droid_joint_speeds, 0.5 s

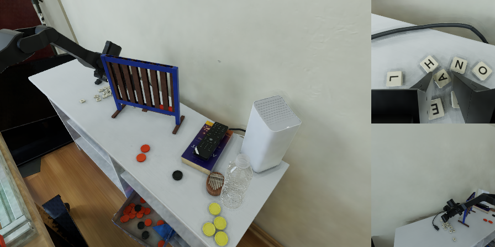R joints 19 163 114 -3 -1 -1, 589 207 15, 57 22 -79, 35 -94 -1, 21. Camera 192 -578 567, 50 51 -70, 70 -71 -1

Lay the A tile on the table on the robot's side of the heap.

[0.00, -0.08, -0.03, -0.05, 0.00, 0.00, 0.81]
